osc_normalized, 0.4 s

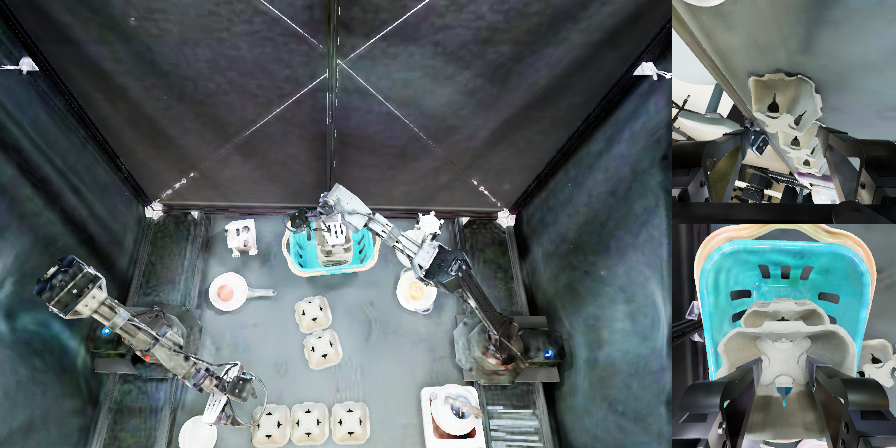R 277 -11 175, 0 -1 -100, -99 -15 0, 40. L -180 197 86, -37 -58 -73, 93 -26 -27, 60. Camera -223 -3 1254, 44 -1 -90, 2 -100 2

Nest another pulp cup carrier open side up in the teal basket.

[-0.001, -0.002, -0.270, -0.023, 0.009, -0.001, -0.99, -0.106, -0.157, 0.006, 0.579, -0.264, 0.178, -1.00]
